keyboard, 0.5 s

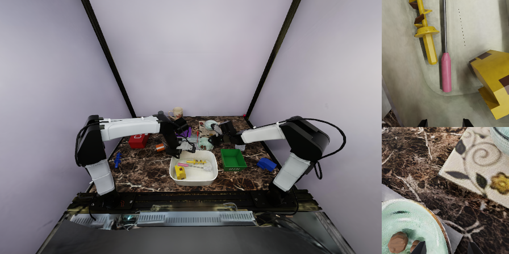R 147 574 525, -48 69 55, 85 21 48, 40. L -72 528 366, 20 98 -2, -21 2 -98, 33. Camera 643, 0 65 76, 100 0 0

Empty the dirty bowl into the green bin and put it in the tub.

R> r1 w1 x40 L> r1 x1
